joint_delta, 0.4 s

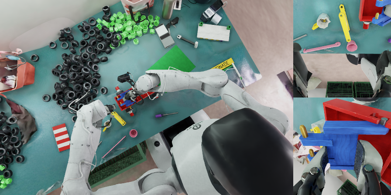R joints -25 -93 7 -56 29 33 37, 392 217 120, -2 65 -76, 2 -76 -65, 40. L joints -36 -25 41 -107 -21 33 -67, 371 338 257, 0 0 -100, 1 -100 0, 102. Camera 296 130 1265, 4 -2 -100, -48 -88 0

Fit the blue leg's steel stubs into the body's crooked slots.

R497492503512502500497460 L500500500500500500500501
